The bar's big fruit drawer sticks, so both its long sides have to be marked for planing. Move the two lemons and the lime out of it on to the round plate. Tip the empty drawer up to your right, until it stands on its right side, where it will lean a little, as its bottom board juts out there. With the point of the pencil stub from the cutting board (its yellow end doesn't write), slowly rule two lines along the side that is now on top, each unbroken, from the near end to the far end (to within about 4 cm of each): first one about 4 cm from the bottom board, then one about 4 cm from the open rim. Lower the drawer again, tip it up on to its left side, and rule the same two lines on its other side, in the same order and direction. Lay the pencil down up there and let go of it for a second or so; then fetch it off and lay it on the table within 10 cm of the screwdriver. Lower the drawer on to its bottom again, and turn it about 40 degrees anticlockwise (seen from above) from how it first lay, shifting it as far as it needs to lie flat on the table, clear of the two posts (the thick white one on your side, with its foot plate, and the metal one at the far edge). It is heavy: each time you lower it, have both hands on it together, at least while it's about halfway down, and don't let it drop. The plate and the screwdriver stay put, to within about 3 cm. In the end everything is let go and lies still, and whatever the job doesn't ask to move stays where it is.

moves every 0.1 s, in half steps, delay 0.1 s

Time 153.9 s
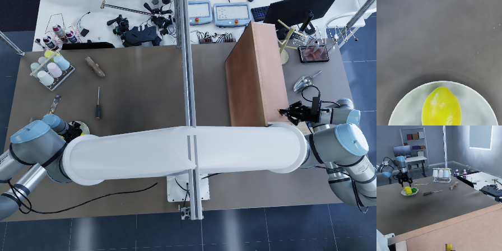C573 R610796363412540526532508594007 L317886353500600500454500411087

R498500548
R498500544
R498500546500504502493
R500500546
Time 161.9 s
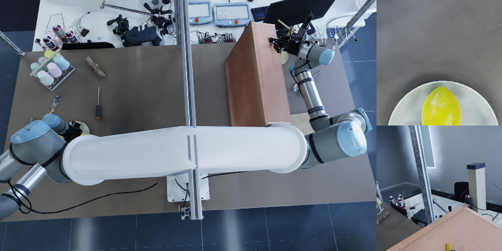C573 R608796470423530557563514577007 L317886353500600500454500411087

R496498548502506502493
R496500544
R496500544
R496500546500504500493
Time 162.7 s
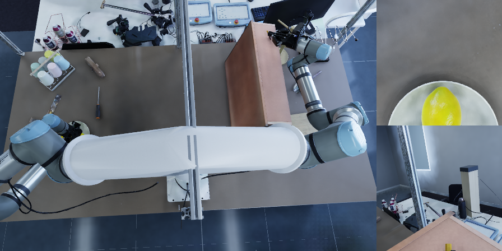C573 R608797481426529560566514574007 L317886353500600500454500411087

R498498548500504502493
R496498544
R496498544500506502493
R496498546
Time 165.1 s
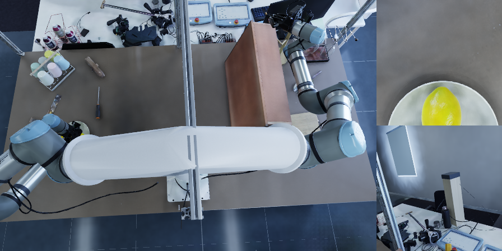C573 R608794509431527567572516568007 L317886353500600500454500411087

R508448502
R508450502
R504462502
R502472502
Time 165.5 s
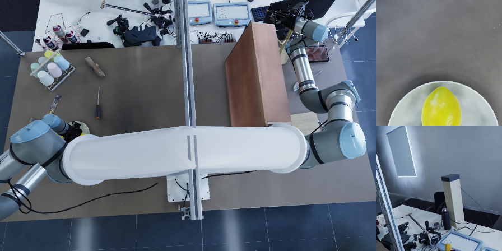C573 R609788509431527567572516568007 L317886353500600500454500411087

R500482502
R500488502
R498492502
R498494500
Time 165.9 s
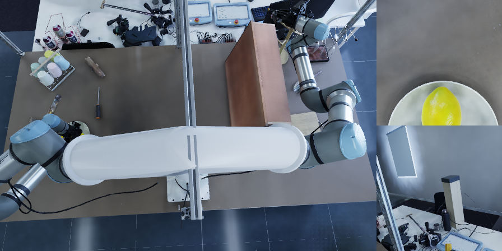C573 R609786509431527567572516568007 L317886353500600500454500411087

hold
hold
hold
hold
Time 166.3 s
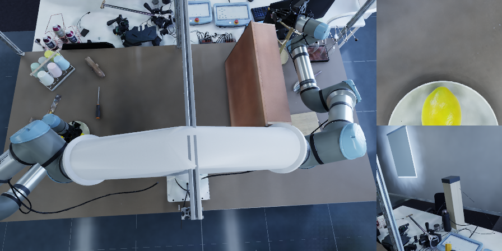C573 R609785509431527567572516568007 L317886353500600500454500411087

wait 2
R520508484
R562522438498500494493
R617538377496498488493
R655552319494496482493
R633544341496496484493
R627542327496496484493
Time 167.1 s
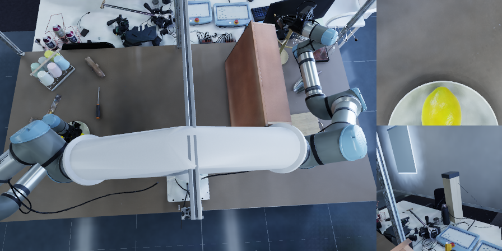C573 R620789498431530566572514568007 L317886353500600500454500411087

R599534351496498486493
R571524390496498490493
R544516426498500494493
R524510460
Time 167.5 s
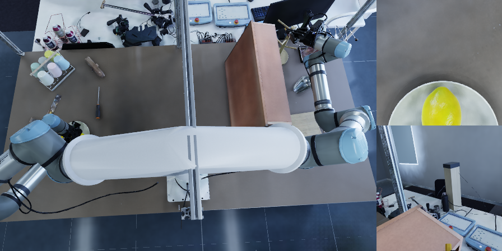C573 R632793480432535565572511569007 L317886353500600500454500411087

R512506480
R508504490
R504502494
R504502498
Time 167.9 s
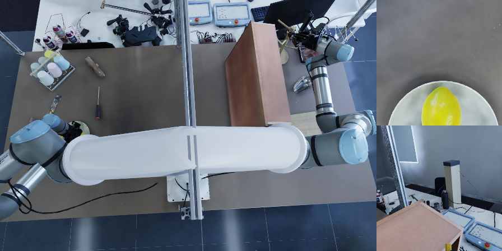C573 R635794476433536565572510569007 L317886353500600500454500411087

hold
hold
R504522494498498498493
R514584470496496492493
R530670430492492484493
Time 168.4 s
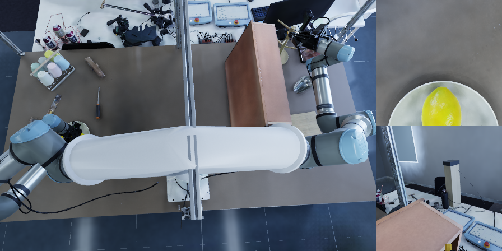C573 R635794476433536565572510569007 L317886353500600500454500411087

R551768374486486472493
R545736386488488476493
R534678410490490482493
R551718368486486476493
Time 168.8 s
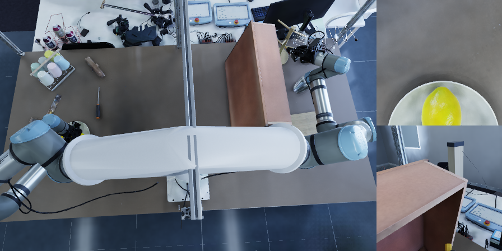C573 R640819465434544560570507571007 L317886353500600500454500411087

R575774302482480468493
R565738322484482470493
R551680358488486478493
R571700310486480472493
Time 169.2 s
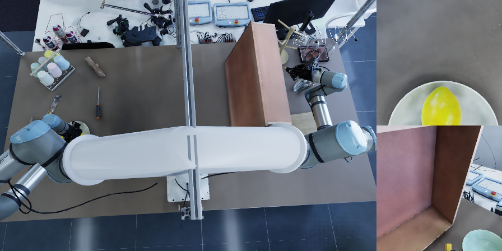C573 R647846447436555553566504575007 L317886353500600500454500411087

R555648354490486478493
R583690282484476470493
R567644324488482476493
R591662272484474472493
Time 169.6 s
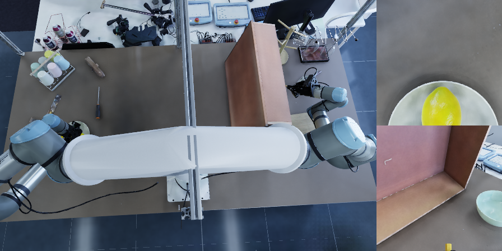C573 R656870424439566544560501580007 L317886353500600500454500411087

R571618324488480478493
R587620292486476476493
R589606290486476476493
R579586316488478478493
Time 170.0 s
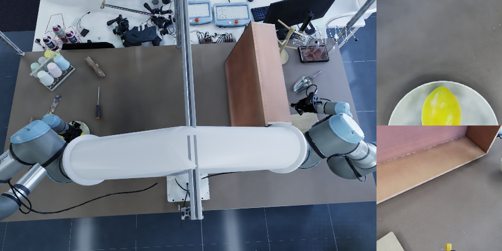C573 R664883403442573536553500585007 L317886353500600500454500411087

R559558364492484484493
R536534416494490490493
R518518456498494496493
R508508480
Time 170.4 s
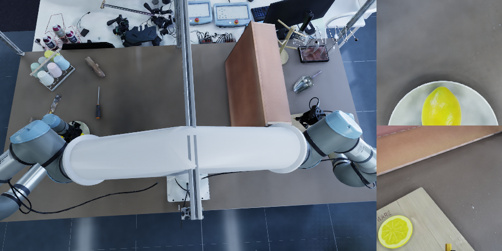C573 R672892385445578529547500588007 L317886353500600500454500411087

R502504490
R500502496
hold
hold
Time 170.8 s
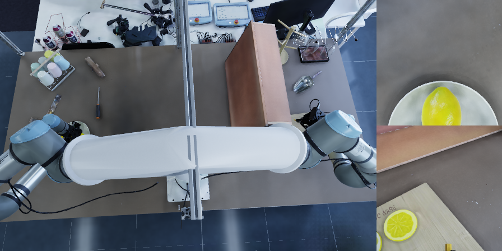C573 R673892383445579528546500589007 L317886353500600500454500411087

R500512502
R500524502
R500534502
R498534504
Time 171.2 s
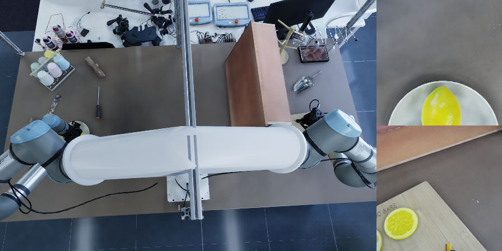C573 R673894382445579528546500589007 L317886353500600500454500411087

R498536504
R496534504
R496530504
R496524504
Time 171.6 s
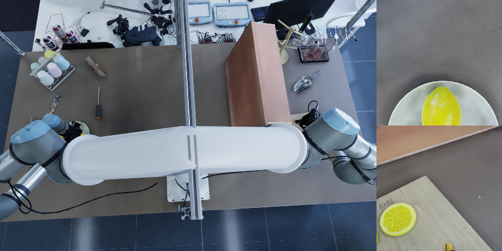C573 R673899382445579528546500589007 L317886353500600500454500411087

R498520504
R498516504
R498510504500500500523
R498506504500500500523
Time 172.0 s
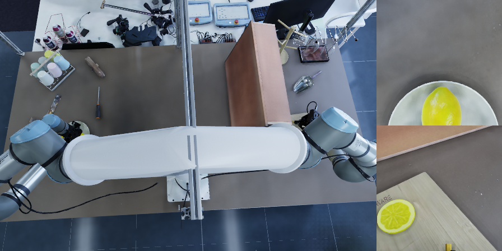C573 R673901383445579528546500589007 L317886353500600500454500411087

R496504504500500500523
R496502504500500500523
R496500504500500500514
R498500504
